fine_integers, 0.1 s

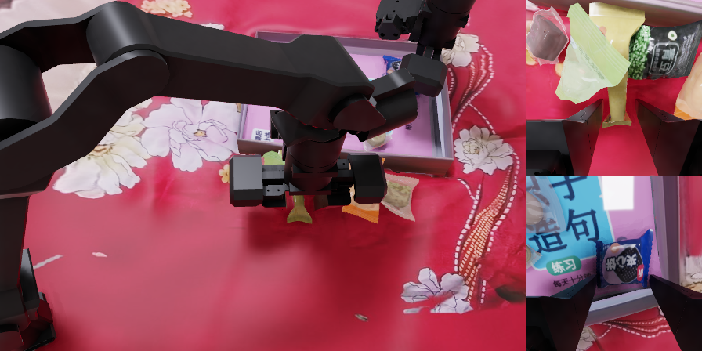R 460 -157 29, 7 1 -100, 97 -22 6, 62. L 206 -1 13, -2 3 -100, 19 -98 -4, 37. Camera -50 10 549, 48 7 -87, 15 -99 0
46039,-15705,2877,24268,19423,948,6222,20618,-106,1330,-30928,-2980,301,3692

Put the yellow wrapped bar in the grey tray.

45966,-15729,2785,24279,19427,903,6238,20562,-92,1435,-30919,-3000,307,3251
